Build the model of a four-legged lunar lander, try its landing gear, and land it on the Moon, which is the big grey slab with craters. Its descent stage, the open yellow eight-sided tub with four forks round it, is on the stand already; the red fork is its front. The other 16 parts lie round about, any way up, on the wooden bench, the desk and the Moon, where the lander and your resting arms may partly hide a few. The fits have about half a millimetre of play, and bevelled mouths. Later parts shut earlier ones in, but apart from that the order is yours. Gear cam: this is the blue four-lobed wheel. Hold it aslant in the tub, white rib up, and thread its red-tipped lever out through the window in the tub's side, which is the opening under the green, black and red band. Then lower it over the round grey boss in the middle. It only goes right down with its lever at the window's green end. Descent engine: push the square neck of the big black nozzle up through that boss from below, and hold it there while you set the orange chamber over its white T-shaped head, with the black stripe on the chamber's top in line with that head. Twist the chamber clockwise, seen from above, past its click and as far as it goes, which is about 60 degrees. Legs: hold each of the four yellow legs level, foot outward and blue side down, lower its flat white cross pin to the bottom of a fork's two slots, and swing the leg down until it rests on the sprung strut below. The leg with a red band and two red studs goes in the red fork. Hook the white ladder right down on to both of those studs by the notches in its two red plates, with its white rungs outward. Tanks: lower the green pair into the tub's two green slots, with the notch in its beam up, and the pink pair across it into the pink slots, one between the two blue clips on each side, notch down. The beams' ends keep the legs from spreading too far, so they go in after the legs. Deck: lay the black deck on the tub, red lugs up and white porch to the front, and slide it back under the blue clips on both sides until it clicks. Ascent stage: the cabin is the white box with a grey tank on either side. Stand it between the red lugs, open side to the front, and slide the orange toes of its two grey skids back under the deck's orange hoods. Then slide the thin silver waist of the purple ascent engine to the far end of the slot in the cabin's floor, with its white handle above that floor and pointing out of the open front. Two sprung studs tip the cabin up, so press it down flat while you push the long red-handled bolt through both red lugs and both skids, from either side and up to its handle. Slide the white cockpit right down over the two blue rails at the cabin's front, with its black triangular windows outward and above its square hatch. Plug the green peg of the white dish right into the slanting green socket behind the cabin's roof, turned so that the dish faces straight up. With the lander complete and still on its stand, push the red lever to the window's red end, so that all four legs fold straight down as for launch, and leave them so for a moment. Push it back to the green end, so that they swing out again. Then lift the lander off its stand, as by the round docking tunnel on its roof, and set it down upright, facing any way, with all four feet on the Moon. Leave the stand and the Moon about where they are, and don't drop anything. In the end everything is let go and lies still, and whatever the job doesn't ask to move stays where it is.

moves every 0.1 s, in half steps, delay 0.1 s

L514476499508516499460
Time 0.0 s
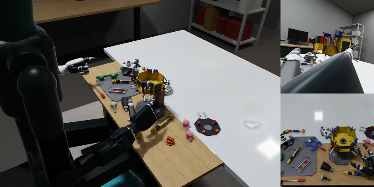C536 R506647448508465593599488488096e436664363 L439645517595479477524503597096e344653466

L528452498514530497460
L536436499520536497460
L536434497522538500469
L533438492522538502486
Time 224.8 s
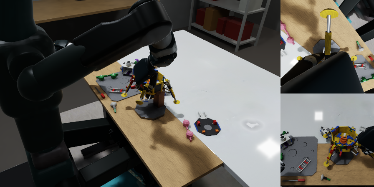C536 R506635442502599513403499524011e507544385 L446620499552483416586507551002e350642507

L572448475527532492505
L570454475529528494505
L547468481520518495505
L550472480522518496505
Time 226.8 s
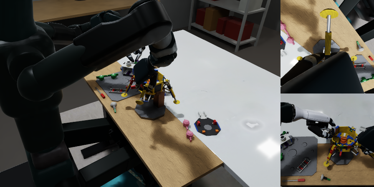C536 R506635442502599513403499524011e507544385 L496620476504569428599489495002e422608529

L546526475539512491505
L542526475539514491505
L538526479537514491505
L538524481537514491505
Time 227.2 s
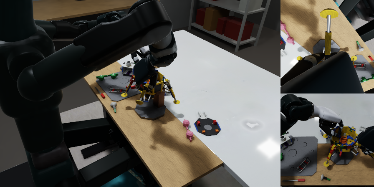C536 R506635442502599513403499524011e507544385 L505626473504586450598487485002e431602525

L535522483537514491505
L535520483535516489505
L529524484529514490505
L521528488521510493505e519488481
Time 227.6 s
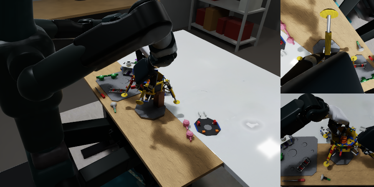C536 R506635442502599513403499524011e507544385 L512632472506596473595486473002e438598520

L513522489512506497505e513490491
L506520494506504498505
L502518496502502498505
L500518498500500498505
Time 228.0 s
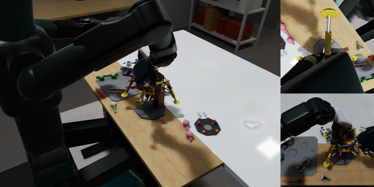C536 R506635442502599513403499524011e507544385 L514636471507598480594487469002e440597518

L498518498500500500505
L498518496500502500505
L498516498502502500505
L496516498502500502505
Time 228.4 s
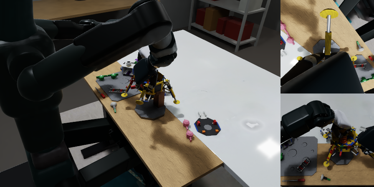C536 R506635442502599513403499524011e507544385 L513639472507598480594487469002e440598518

L494514498502500502505
L496514496500502500505
L496514496500502500505
L496514498500500502505
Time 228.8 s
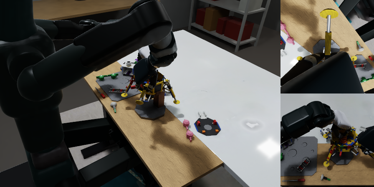C536 R506635442502599513403499524011e507544385 L513639472507598480594487469002e440599518

L494514498502500502505
L494514498502500502505
L496512496500502502505
L496512496500502502505
L496512498500500502505
R504506504500498500496 L496514498502500502505
R505510510498494500496 L496514498502500502505
R503510510 L496512496500502502505
R498514506 L496512496500502502505
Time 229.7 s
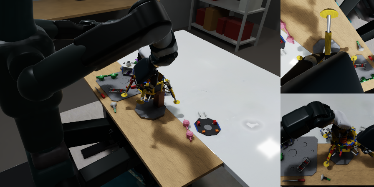C536 R507635443502599512403499523011e507545386 L513639472508598480594486469002e440599518

R498510500 L496512498500500502505
R500508500 L496512498502500502505
R508506499 L496512498502500502505
R512506497 L496512496500502502505
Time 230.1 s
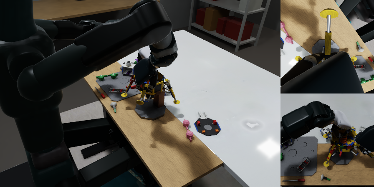C536 R507636443501599512402499522011e508545387 L513639471508598480594486468002e440599518

R504506500 L496512496500502502505
R496506502 L496512498500500502505
R498510500 L496512498502500502505
R502512500 L496512498502500502505
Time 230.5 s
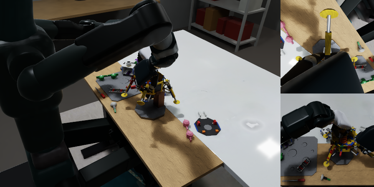C536 R507637443502599512402499522011e508546387 L513639471508598480594486468002e440599518

R502510500 L496512496500500502505
R502506500 L496512496500500502505
R500504500 L496512496500502502505
R500504500 L496512496500502502505
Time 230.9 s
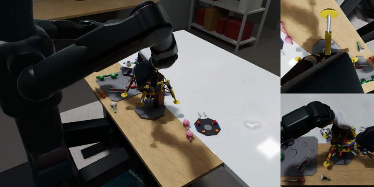C536 R507638443501599512402499522011e508547388 L513639471508598480594486468002e440599518

R502504500 L496512498500500502505
R502504500 L496512498502500502505
L496512498502500502505
L496512496500500502505
L496512496500502502505
L496512496500502502505
R502506500502500498496 L496512498500500502505
R500512502 L496512498502500502505
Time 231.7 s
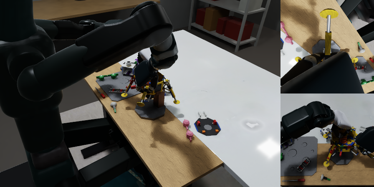C536 R507638443502599512402499522011e508547388 L513639471508598480594486469002e440599518

R498514498 L496512498500500502505
R498514494 L496512496500502502505
R499512492 L494512496500502502505
R497514490 L496512498500500502505
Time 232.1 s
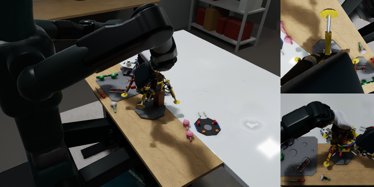C536 R507640443503599514402500521011e509548387 L513639471508598480594486469002e440599518

R497512490 L496512498502500502505
R500500500500500500496 L494512498502500502505
L496512496500502502505
L496512496500502502505
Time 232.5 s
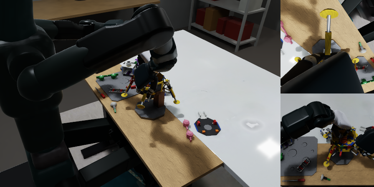C536 R507640443503599515402500521011e509548386 L513639471508598480594486469002e440599518

L496512498500500502505
R498508498514500497496 L496512498500500502505
R496514496529500494496 L496512498500500502505
R498516496536504497496 L494512498500500502505
R498514496536504497496e520550421 L494512498500500502505
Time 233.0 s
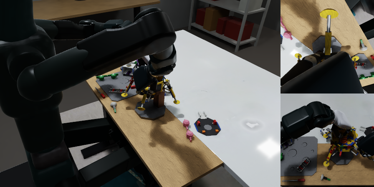C536 R507641444507596527402502520011e510550381 L513639471508598480594486469002e440599518

R500514498536504497496e518556423 L494512498500502502505
R500514498536506499496 L496512496500502502505
R500512498536506499496 L496512496502500502505
R500512500534504497496 L494512496502502502505
